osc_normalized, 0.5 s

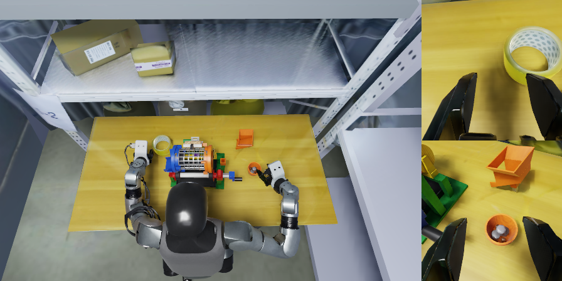R 275 -283 177, 77 40 -51, 44 -90 -3, 49. L 380 242 122, 79 4 -61, -1 -100 -8, 45. Camera -82 -38 1116, 46 -2 -89, 0 -100 2

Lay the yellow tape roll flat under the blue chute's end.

[0.000, 0.000, 0.000, 0.000, 0.000, 0.000, -0.23, 0.153, -0.121, -0.105, -0.151, 0.170, 0.493, -0.12]
